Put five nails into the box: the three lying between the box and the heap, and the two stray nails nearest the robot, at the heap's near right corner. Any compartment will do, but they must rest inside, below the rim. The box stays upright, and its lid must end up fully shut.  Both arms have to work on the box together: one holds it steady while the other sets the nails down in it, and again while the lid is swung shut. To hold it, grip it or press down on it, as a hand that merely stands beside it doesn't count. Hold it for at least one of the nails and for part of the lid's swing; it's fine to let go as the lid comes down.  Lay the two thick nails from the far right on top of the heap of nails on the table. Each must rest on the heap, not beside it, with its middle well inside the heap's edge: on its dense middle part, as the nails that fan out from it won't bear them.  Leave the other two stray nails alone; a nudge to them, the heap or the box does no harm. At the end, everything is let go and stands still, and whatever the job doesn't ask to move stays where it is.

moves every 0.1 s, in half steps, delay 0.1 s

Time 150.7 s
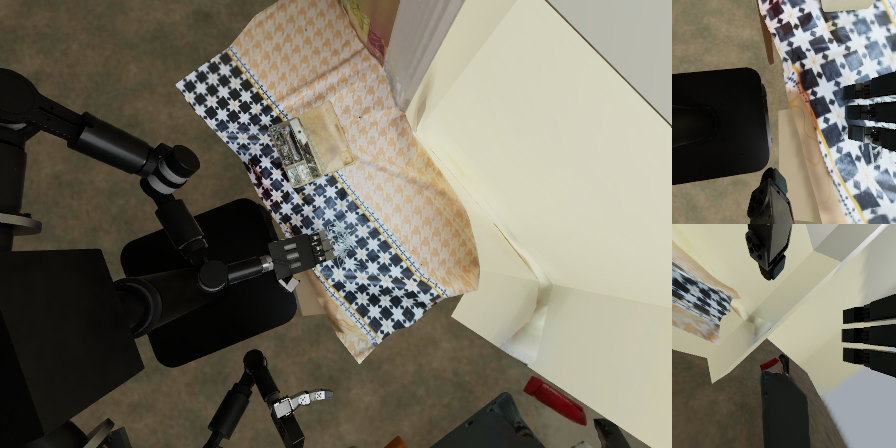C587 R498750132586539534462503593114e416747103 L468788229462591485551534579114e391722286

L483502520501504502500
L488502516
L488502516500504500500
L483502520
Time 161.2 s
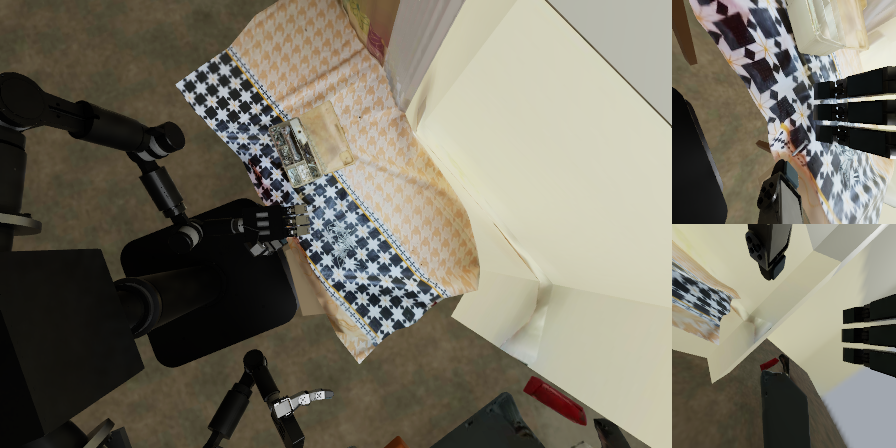C587 R498750132586539534462503593114e416747103 L464795255518598501573486567054e371739310

L504504499500498497500
L503502500
L500504500
L500504500
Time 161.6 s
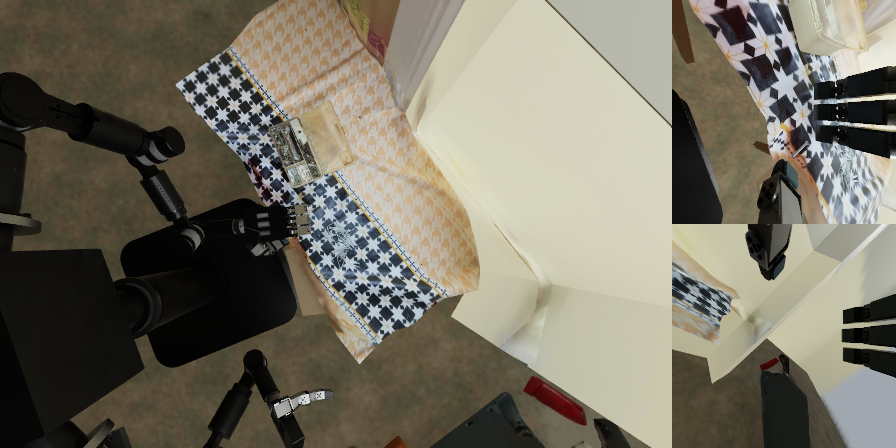C587 R498750132586539534462503593114e416747103 L464796255520598501572485568054e371739307

L500504500
L499504498
L499504498
L500506500
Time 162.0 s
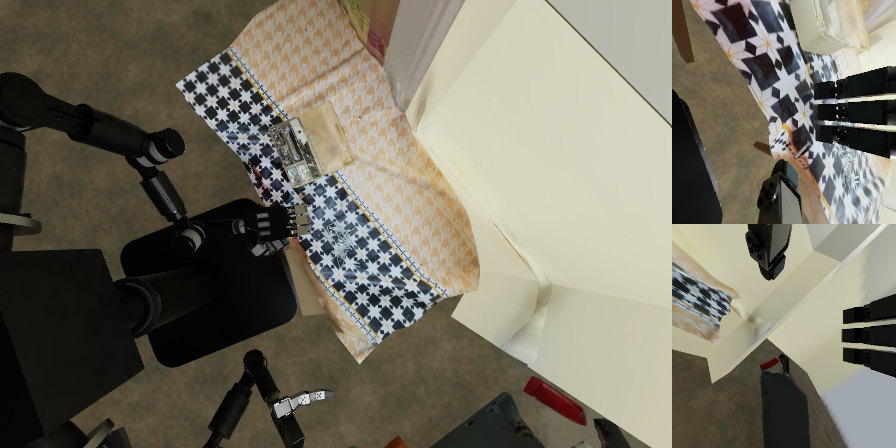C587 R498750132586539534462503593114e416747103 L464797255520598501571484568054e371739306

L500506500
L500504500
L500504500
L500506500
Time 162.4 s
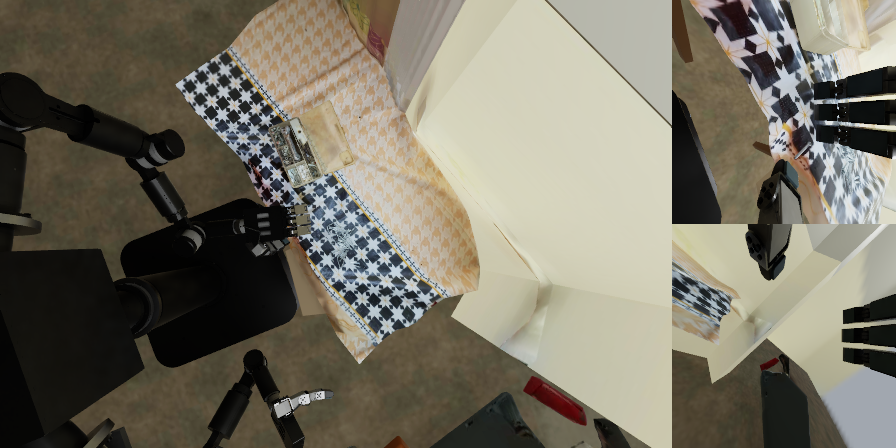C587 R498750132586539534462503593114e416747103 L465798255521598502571484568054e371739305

L499506498
hold
hold
hold
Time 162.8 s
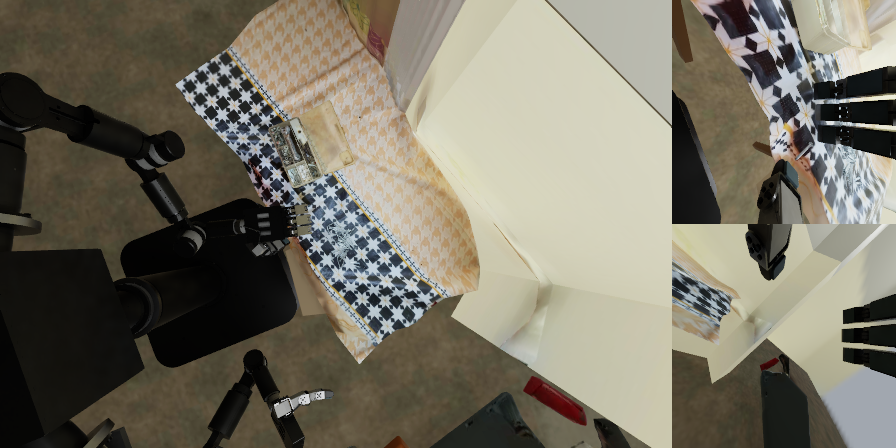C587 R498750132586539534462503593114e416747103 L465798255521598502571484568054e371739305

hold
L501502502498502501493
L504500502498504501493
L504502502501504502500
L504502502501504502500
L504500502498504501500
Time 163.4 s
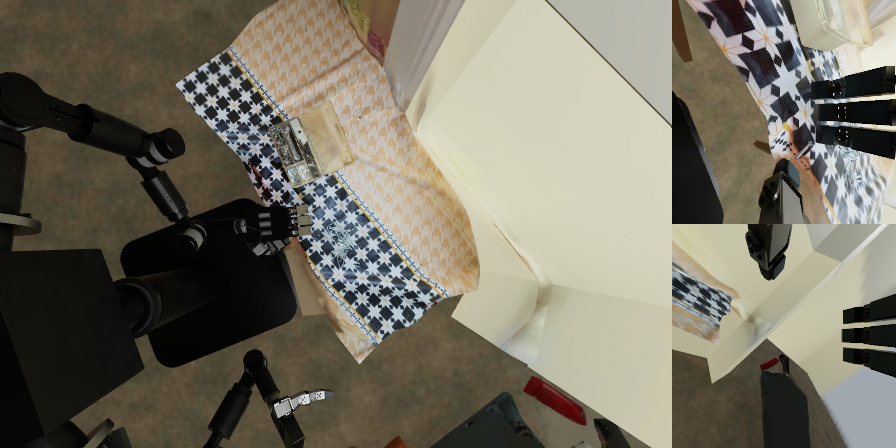C587 R498750132586539534462503593114e416747103 L465798254520598501573485567046e372739307

L504502502498504501500
L504502502500506500500
hold
L500500500501500502495
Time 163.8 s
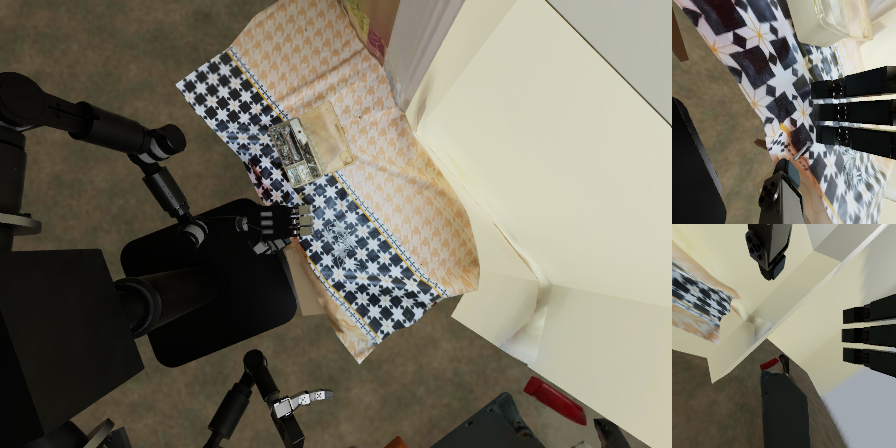C587 R498750132586539534462503593114e416747103 L466798254520598499575486564046e373738309

L500500500501500502495
hold
hold
hold
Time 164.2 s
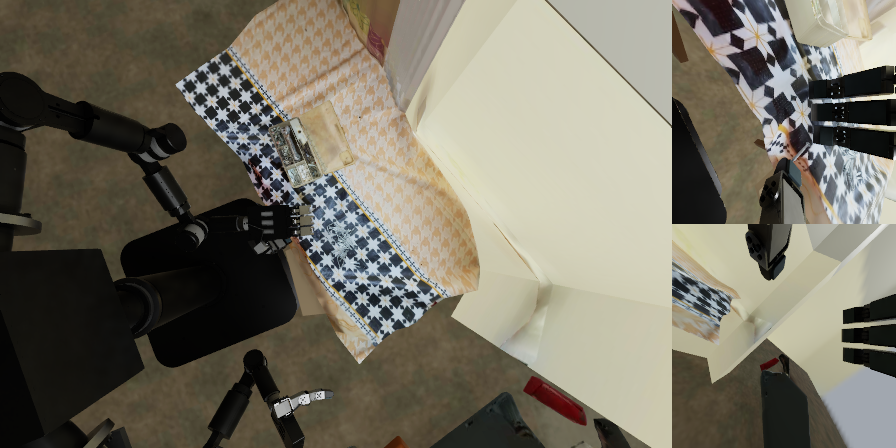C587 R498750132586539534462503593114e416747103 L466798255519598500575485564041e373738310

hold
hold
L500498500
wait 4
L500500500500500500490
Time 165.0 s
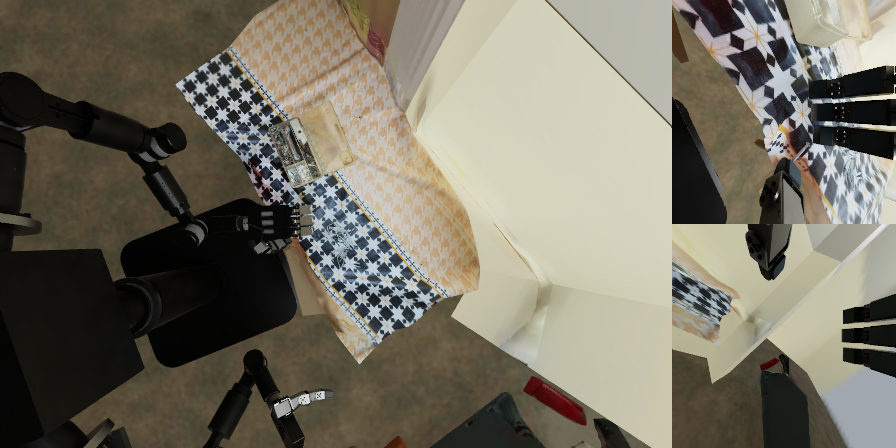C587 R498750132586539534462503593114e416747103 L466798255519598500576486564041e373738310

L500500500500500500490
hold
hold
hold
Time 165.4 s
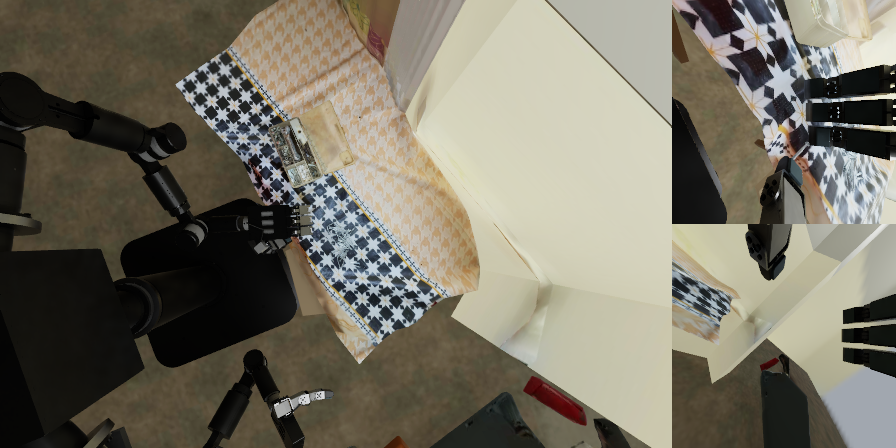C587 R498750132586539534462503593114e416747103 L466798255519598500575486564030e373738310

hold
L500494500
L500488500
L515472514
L529458527
L520472520
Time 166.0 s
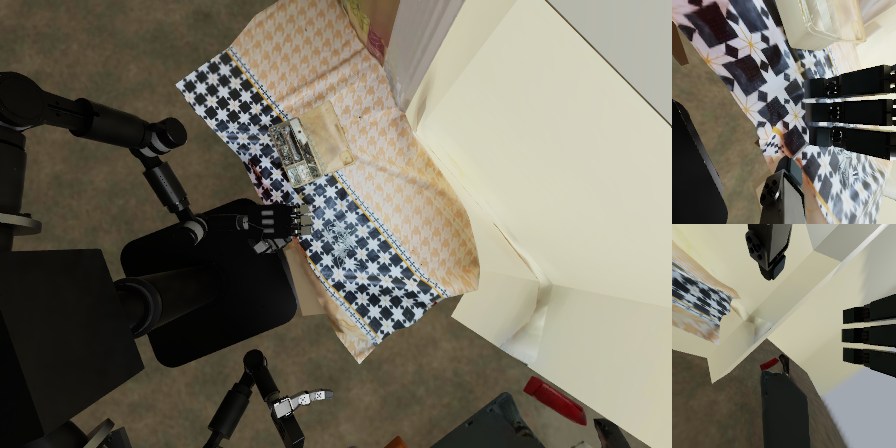C587 R498750132586539534462503593114e416747103 L468794256518598500576486563030e374738314

L505490506
hold
hold
hold
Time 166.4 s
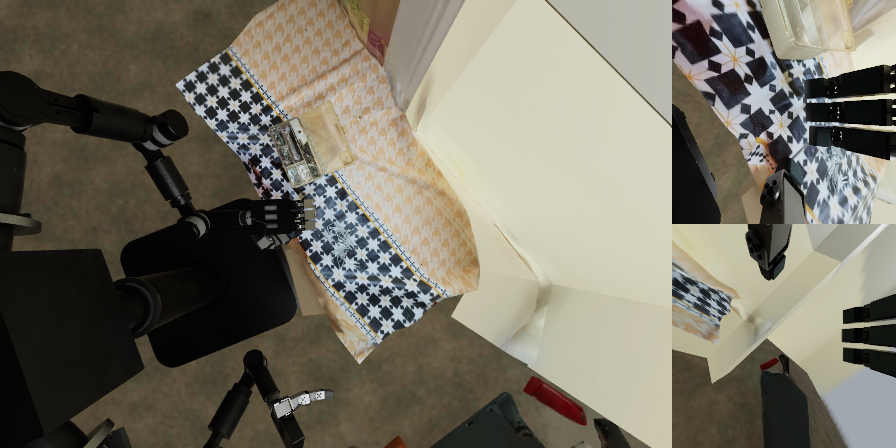C587 R498750132586539534462503593114e416747103 L470791259519598500575485564030e375737318

hold
L502486499
L500470500
L500480500
L501496502
hold
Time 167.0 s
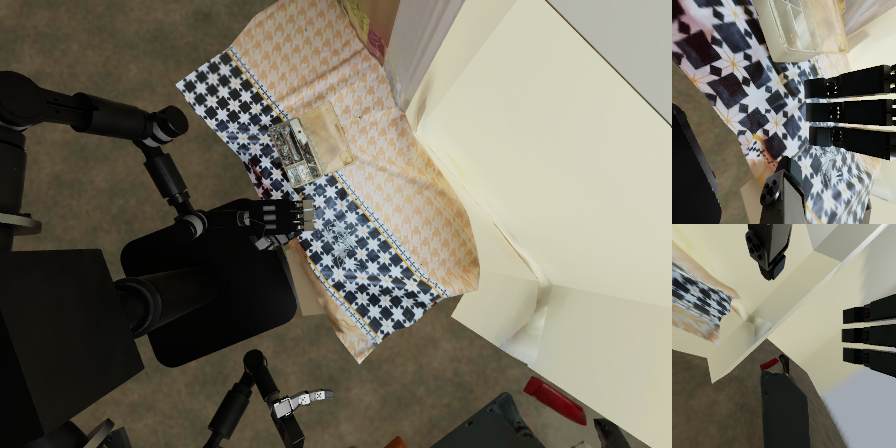C587 R498750132586539534462503593114e416747103 L470787258519598500576486564030e376737320

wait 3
L501502502e500500500
L508504503503504503500e505496509
L515508508508510506500e513490523
L522510516512514508500e516486536
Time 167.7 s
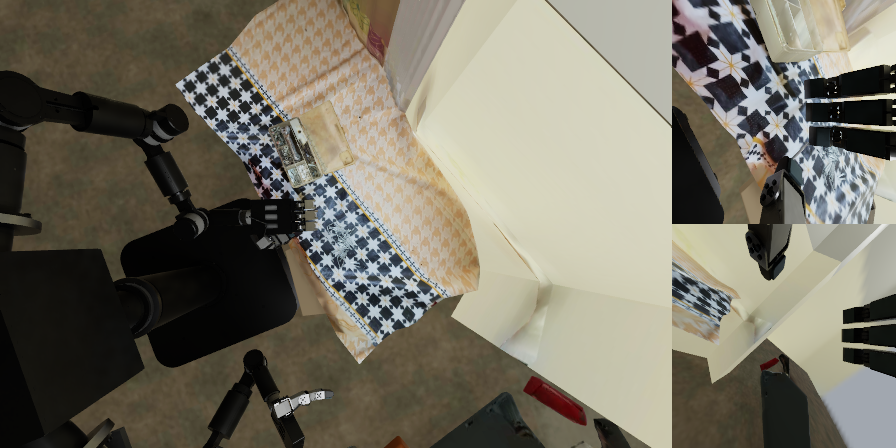C587 R498750132586539534462503593114e416747103 L471789259516599502578486560030e377735323

L524508521516518510500e518482545
L524508524519522513500e521476554
L524504527519526513500e522470558
L521496530518528511500e521464564
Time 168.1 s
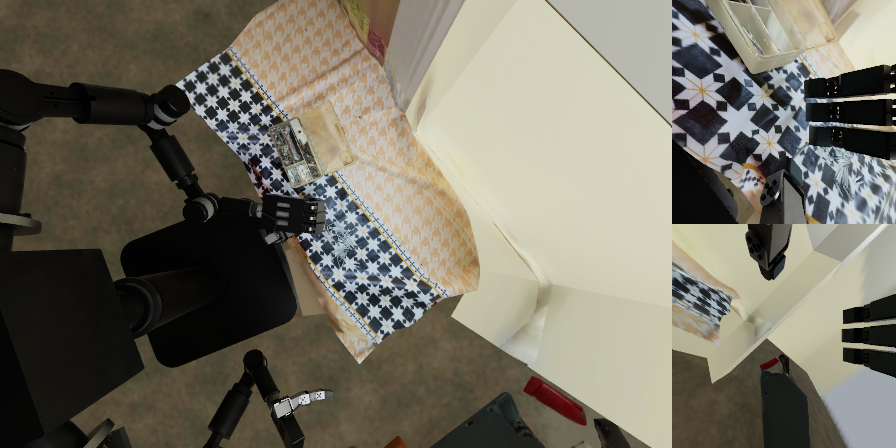C587 R498750132586539534462503593114e416747103 L476791264509599514589485544030e381730333

L516490531519530510500e520460565
L511484530519532510500e516458563
L505476530518532508500e511456565
L497470530518532505500e507454563
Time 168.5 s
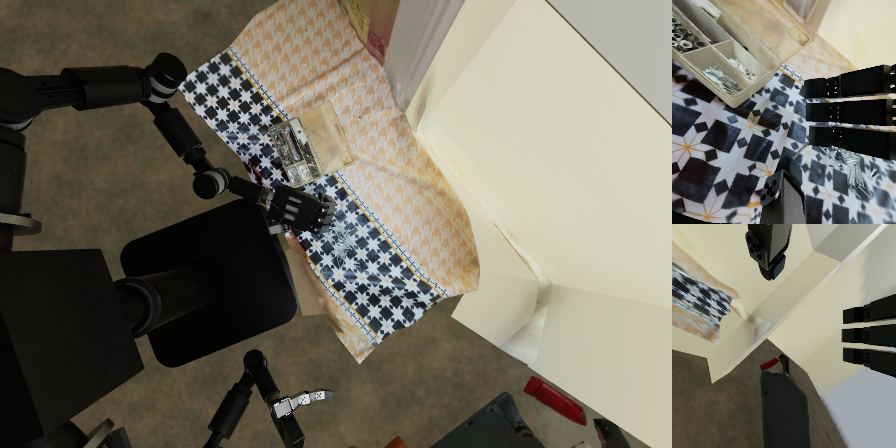C587 R498750132586539534462503593114e416747103 L478788269507597525596487523030e384723345

L490464528517532504500e503454558
L487462525514532504500e499456554
L484462522510528502500e497458548
L480466517508524501500e495464539
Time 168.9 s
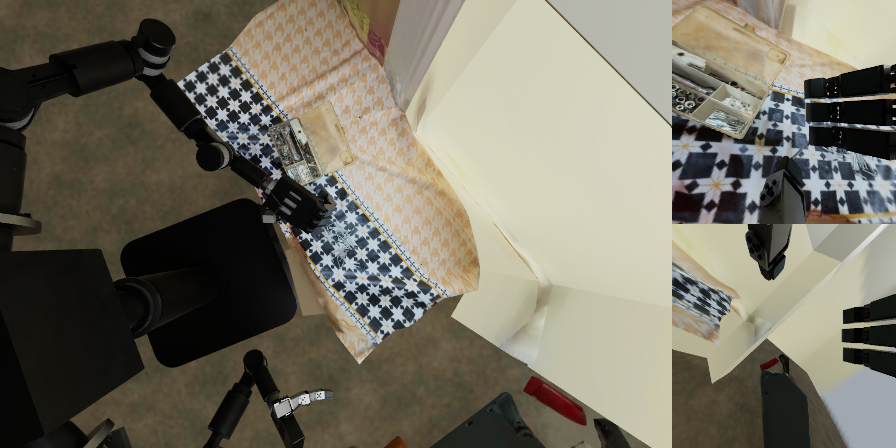C587 R498750132586539534462503593114e416747103 L475779275513593534599488495030e384713358

L483470515507520499500e495472531
L487478509504516499500e496478522
L494486508504508499500e498488513
L500496506e498496504
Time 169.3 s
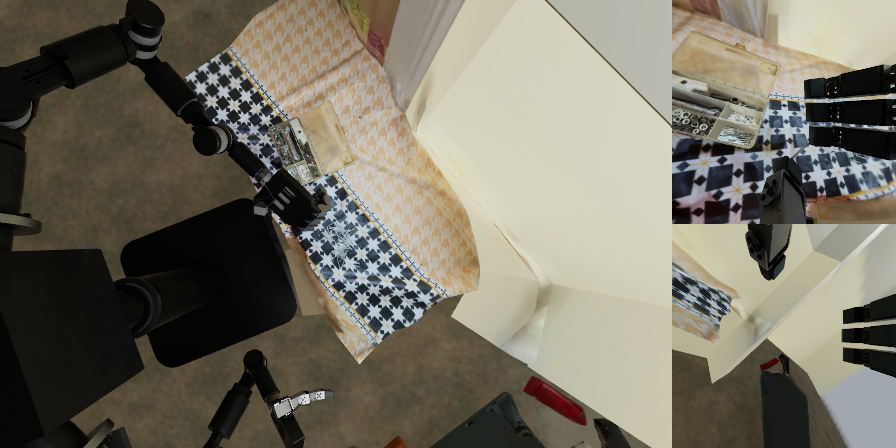C587 R498750132586539534462503593114e416747103 L473775277519590538598487482030e384708363

L496502498
hold
hold
hold
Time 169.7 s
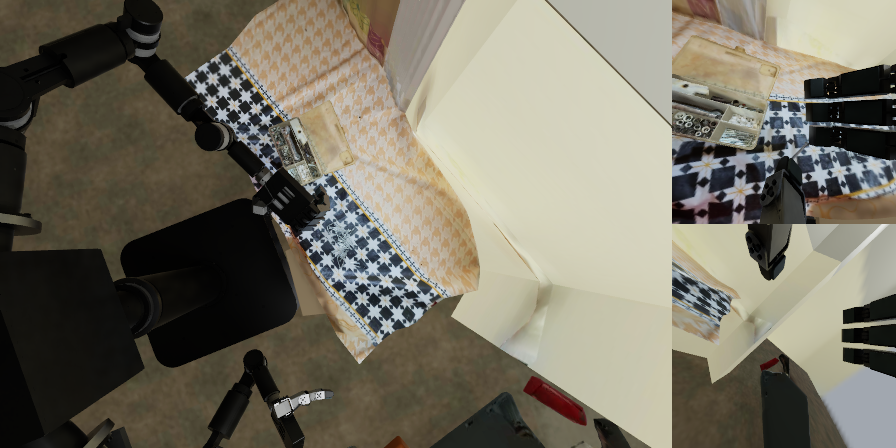C587 R498750132586539534462503593114e416747103 L473774277518591537598488483030e384707364

L500502503500502500500e497502500
L499508508503504503500e498500501
L500516516508508503500e504494502
L497522521507512508500e501496502
L498524528507516508500e500496503
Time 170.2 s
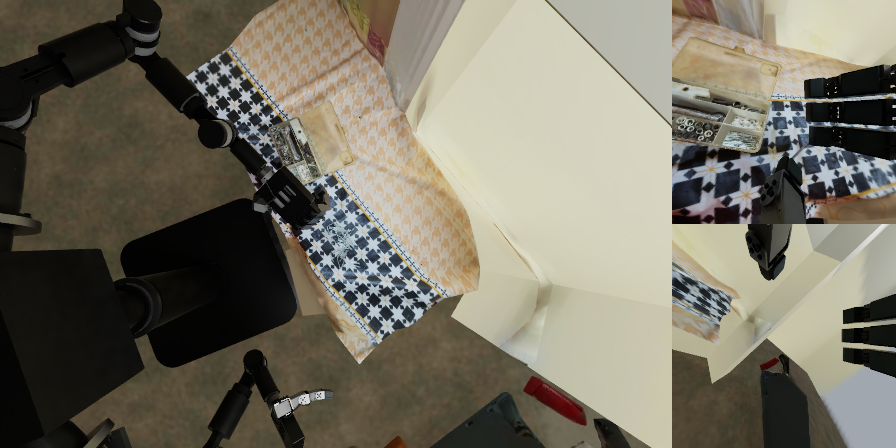C587 R498750132586539534462503593114e416747103 L472776279517590539597491478030e384706364

L497524532505518509500e504490505
L491518532504518510500e505488506
L488510535502520509500e505488506
L491504538499522508500e505488506
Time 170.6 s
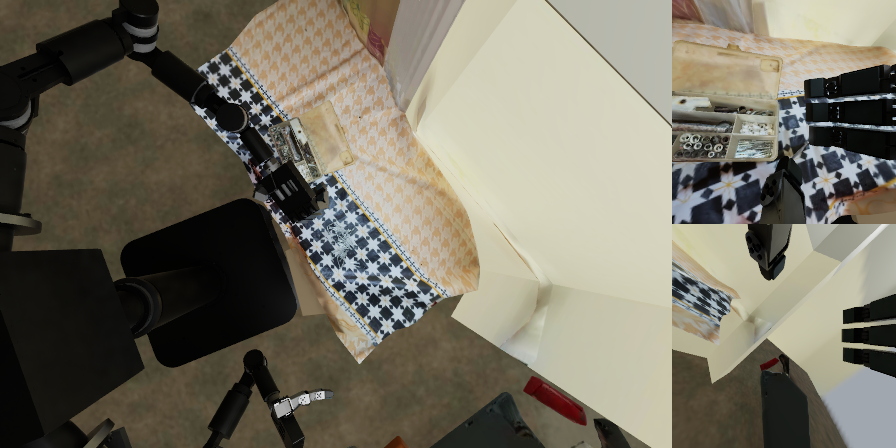C587 R498750132586539534462503593114e416747103 L471781286518590541593498464030e385704365

L491494535497522508500e507488505
L488484532493520504500e505486506
L488476529490520501500e502486506
L490470528490520501500e504488505
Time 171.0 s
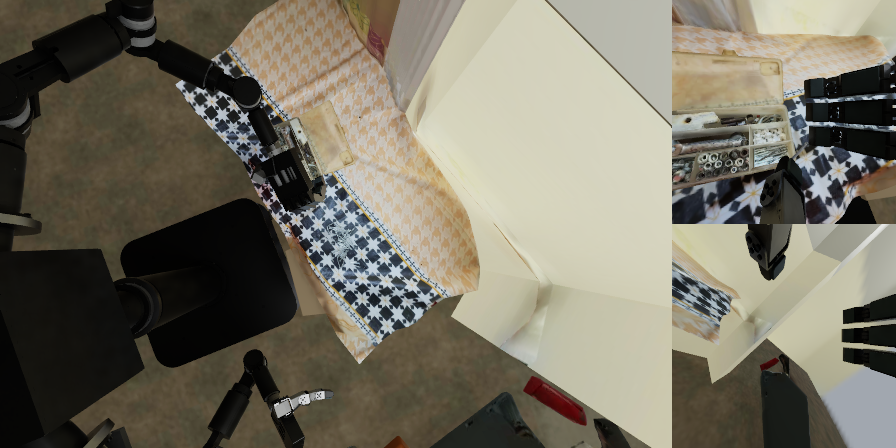C587 R498750132586539534462503593114e416747103 L469779293522591534586498449030e386701366

L491468524490516498500e504490505
L492468521489514496500e501490504
L492472518490512498500e503492503
L492480515493508498500e501494502
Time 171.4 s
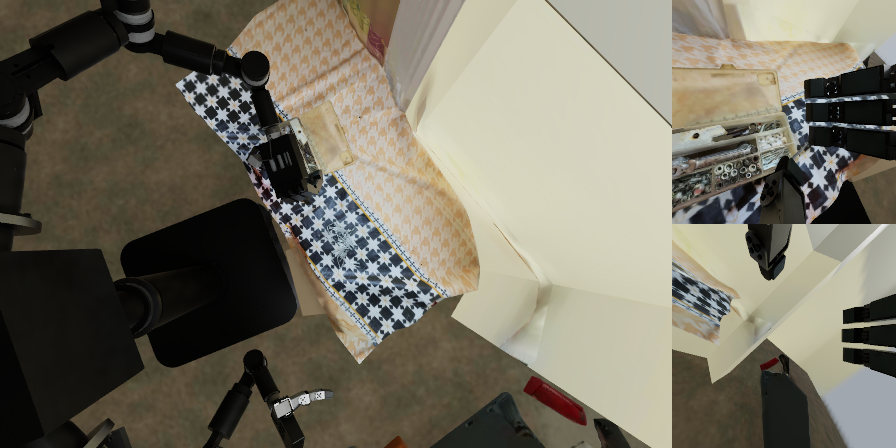C587 R498750132586539534462503593114e416747103 L468771298529593524579491440030e387699367

L492490509e500498503
L494498505e500500500
L495504504
L494506502
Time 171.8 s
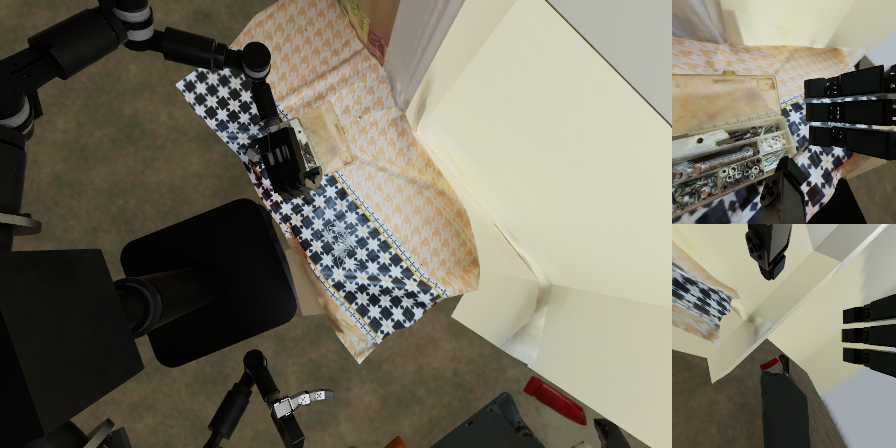C587 R498750132586539534462503593114e416747103 L468768299531593521578488439030e387698367

L494504502
L494504502
L494506502
L497504503
hold
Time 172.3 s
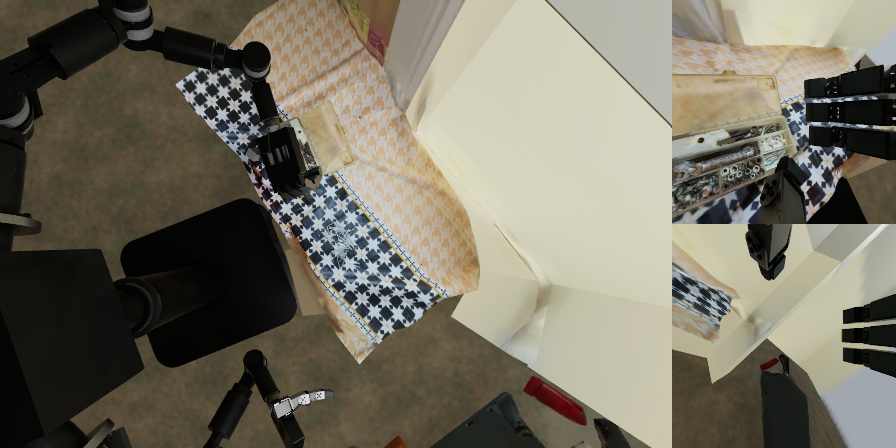C587 R498750132586539534462503593114e416747103 L468768299530593521578489438030e387698367

hold
hold
L500512500
L500524500
L500528500
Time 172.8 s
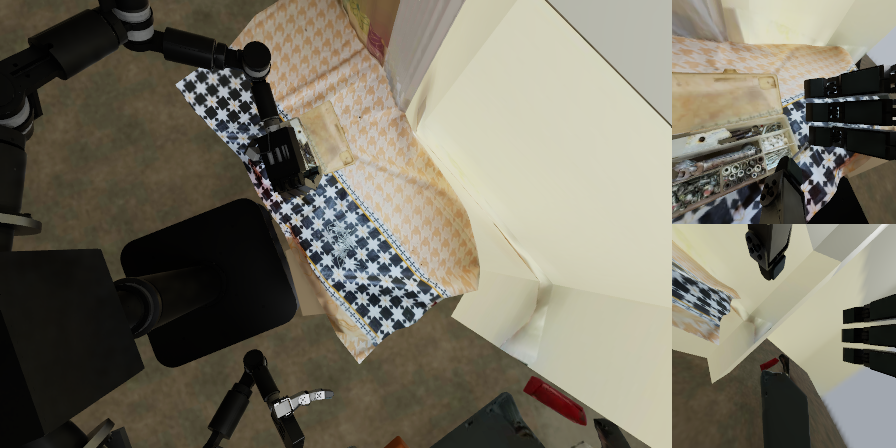C587 R498750132586539534462503593114e416747103 L468770300530593521578489438030e387699367

L499528498
L499528498
L499528498498502501500
L499526498
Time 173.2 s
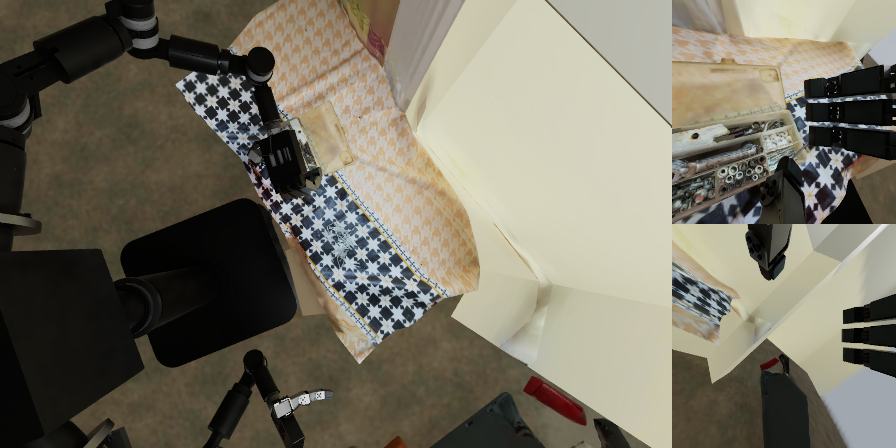C587 R498750132586539534462503593114e416747103 L468776300530593521578489438030e388702364

L499524498
L499522498
L499520498
L499518498
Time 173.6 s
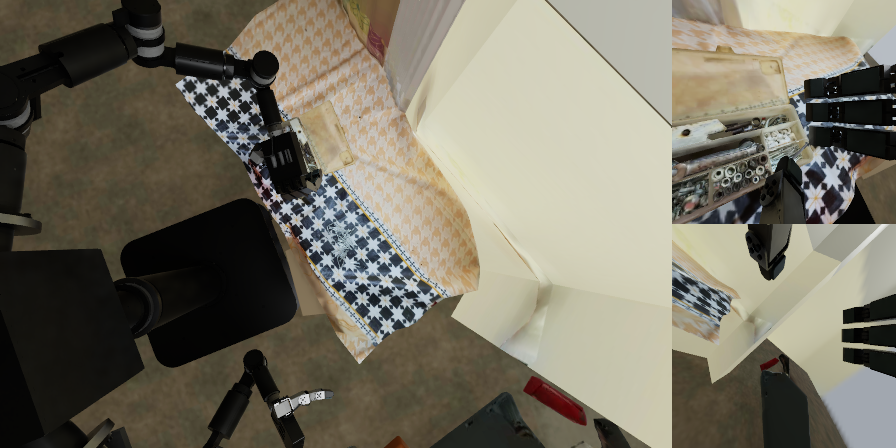C587 R498750132586539534462503593114e416747103 L468781300530593520578489438030e390704360

L502512499
L502510499
L500510500
L499504498500500500527
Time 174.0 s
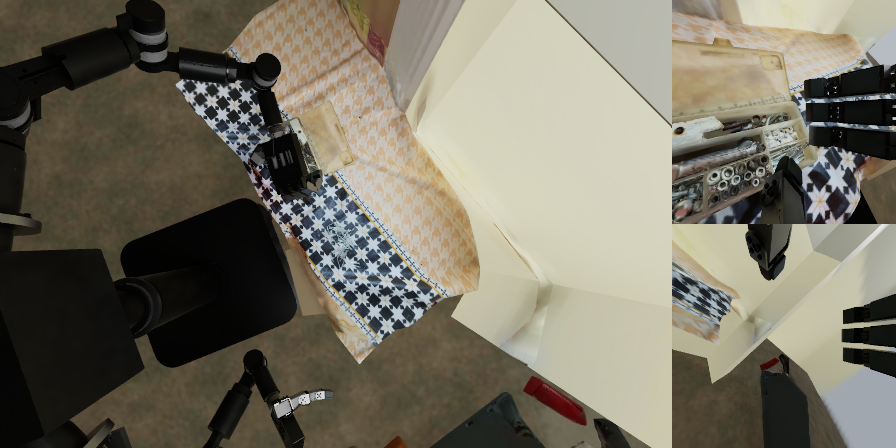C587 R498750132586539534462503593114e416747103 L468784300530593520578489438030e391706358

L499500498500500500527
L500500500500500500506
L500498500
L500478500
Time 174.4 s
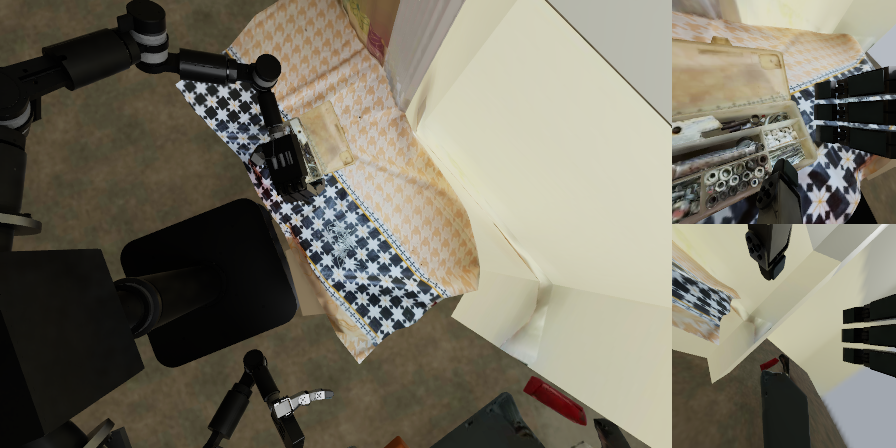C587 R498750132586539534462503593114e416747103 L468784299530593520577489438055e391706358

L500460500
L501470502
L503484503
L501494502
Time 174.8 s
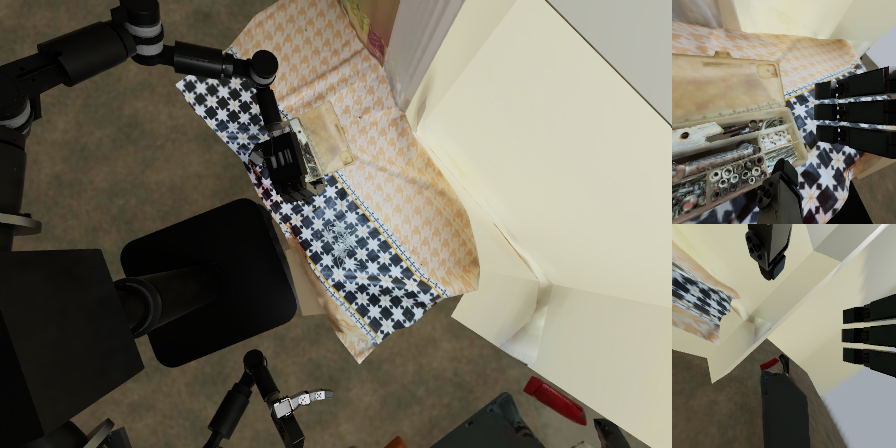C587 R498750132586539534462503593114e416747103 L468778299530593520578489438055e390703362

hold
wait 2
L499488498500500500520
L499476498500500500520
L501472502500500500525
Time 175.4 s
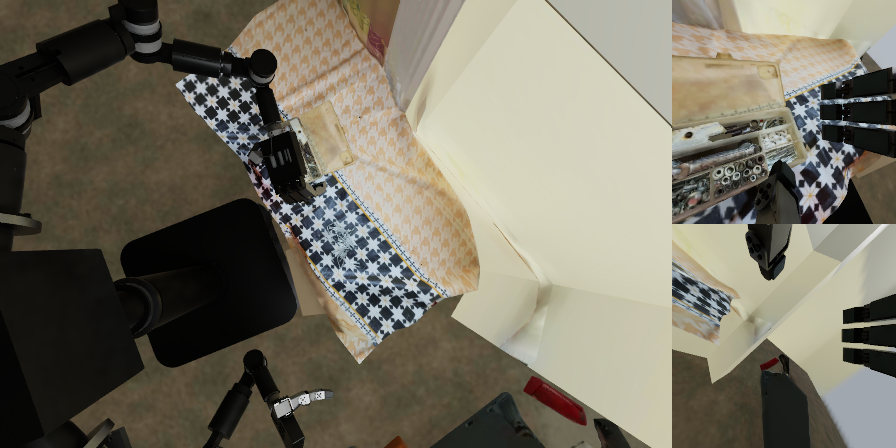C587 R498750132586539534462503593114e416747103 L468776299530593520577489438076e389702363

L501472502500500500519
L501472502502500499524
L501474502502500499519
L501484502500500500505
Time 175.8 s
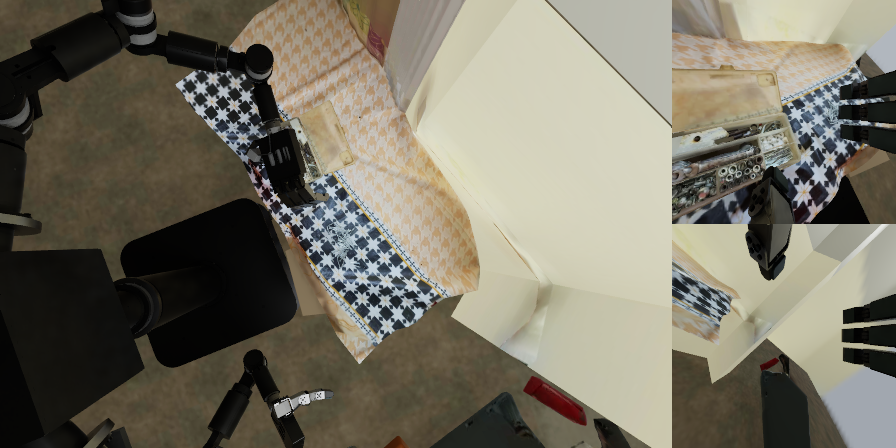C587 R498750132586539534462503593114e416747103 L468771299530593521577489438112e388700366

L500496500
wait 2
L499502498e502502499
L498506491501502502500e503504495
L496510480501504504500e508510488
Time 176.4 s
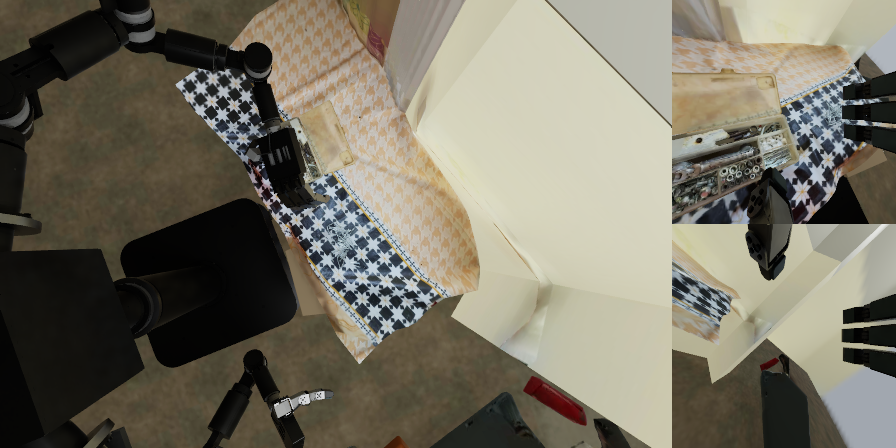C587 R498750132586539534462503593114e416747103 L468770299529593521577490438114e388699366

L492518470504506507500e511514482
L488522460507506508500e511518477
L487526452507506508500e513524472
L488528447506508510500e515528466
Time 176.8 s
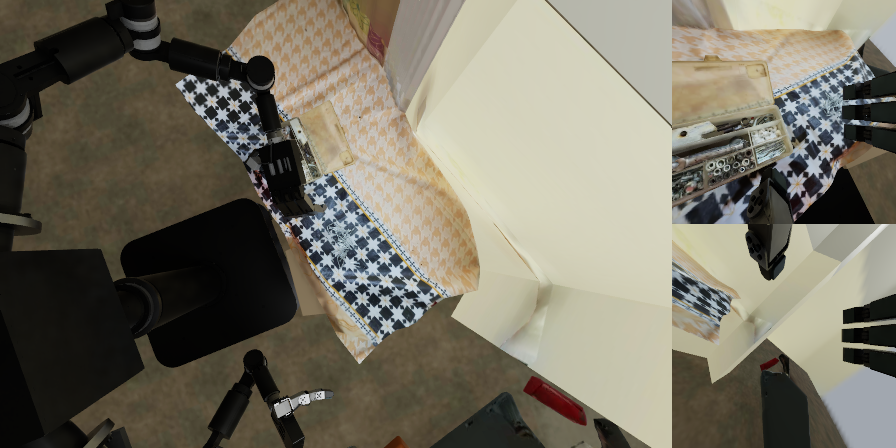C587 R498750132586539534462503593114e416747103 L466774293525594523575496434114e390702362

L488528441506508510500e517530459
L490528437508506509500e514532456
L490528431509504511500e513536451
L492524430509502511500e511536445
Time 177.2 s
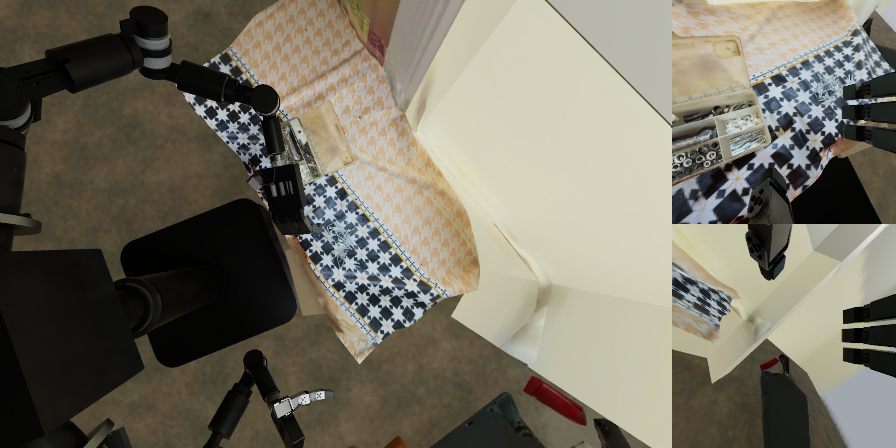C587 R498750132586539534462503593114e416747103 L463780280518595527572506431114e393709353

L496522429508498509500e508538442
L500518428508496509500e504538438
L502514426508494509500e503538434
L505508429507490508500e497536433
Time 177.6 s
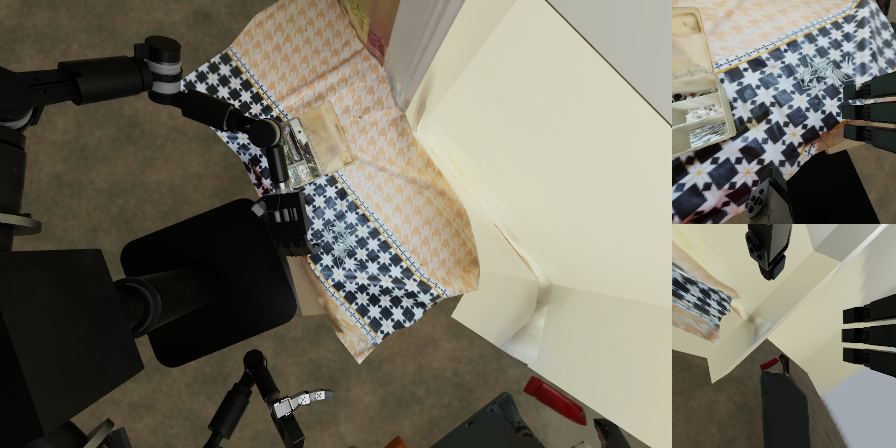C587 R498750132586539534462503593114e416747103 L463784264509594533573517434114e395717340

L507504430504486507500e493536432
L510502433502482509500e490534429
L513496436502480509500e489530427
L515492441501478510500e486528427
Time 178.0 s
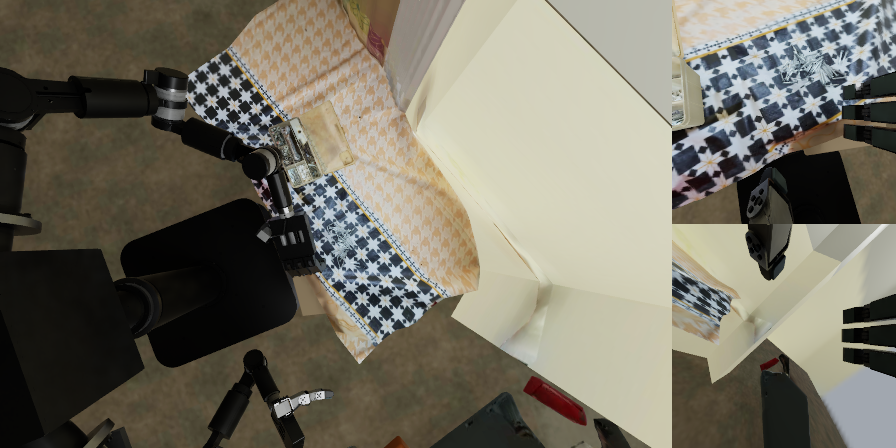C587 R498750132586539534462503593114e416747103 L464784250497593536579524443114e394724325

L515490447498474510500e482524428
L514488453498472510500e479522431
L514488458498472510500e479518433
L514488464496470511500e479514436
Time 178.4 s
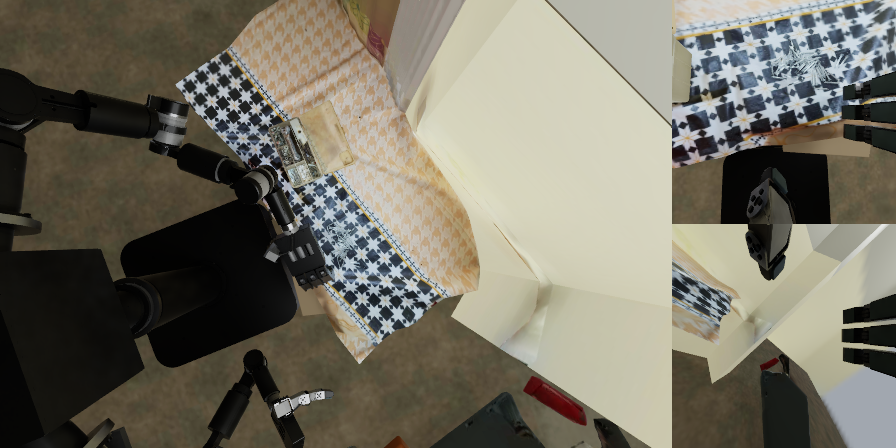C587 R498750132586539534462503593114e416747103 L467782239482593533586531460114e391729310

L513488472495470512500e477510438
L511490479494472511500e478508442
L510492484495472510500e478506448
L508494488496474511500e479502452
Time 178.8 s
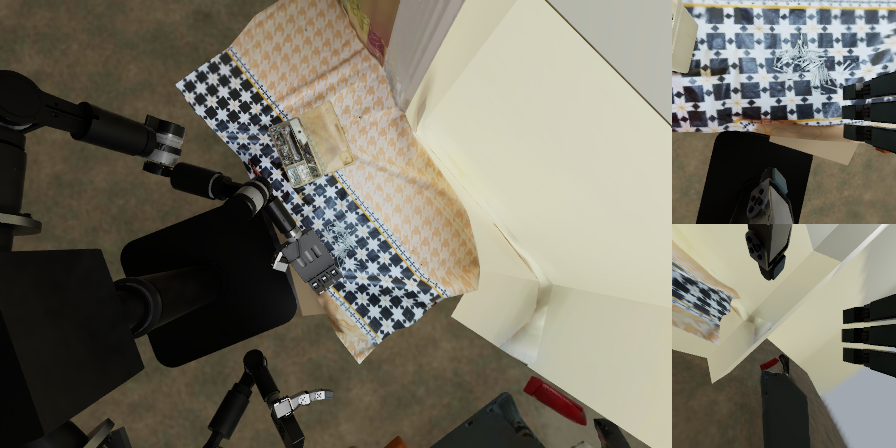C587 R498750132586539534462503593114e416747103 L470779233467592523590538479114e386731297

L508496493495476510500e483500456
L506498498495478510500e484500464
L503498497497482508500e486498469
L503500500498486507500e490498477
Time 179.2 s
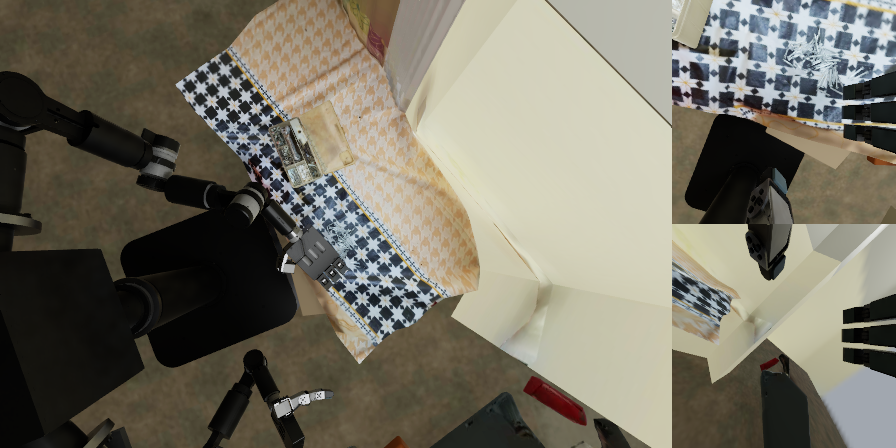C587 R498750132586539534462503593114e416747103 L471778232457589513589544493114e382731289

L503500500498490504500e493498483
Le494500490
Le497500497
hold
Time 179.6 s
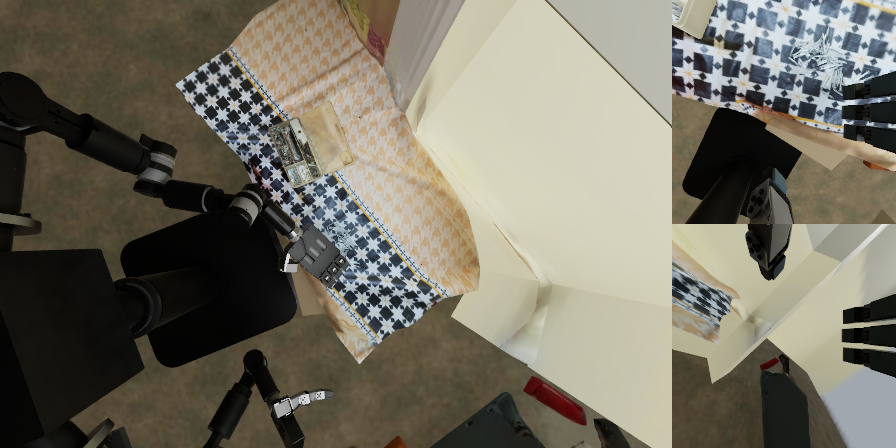C587 R498750132586539534462503593114e416747103 L472778232454588509588547498114e380731284

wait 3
L495508491500484500500
L491516484500470500500
L491514489500480500500
L492512488500480500500e466504477
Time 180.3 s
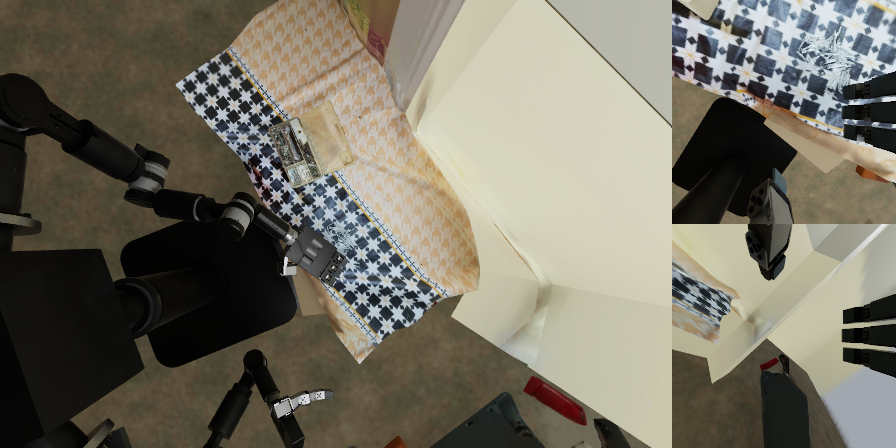C587 R498750132586539534462503593114e416747103 L471780230453588503588547509114e374731277

L493516483500472500500e452440369
L494514490503482500500
L482516479495490507500e483474454
L487520488
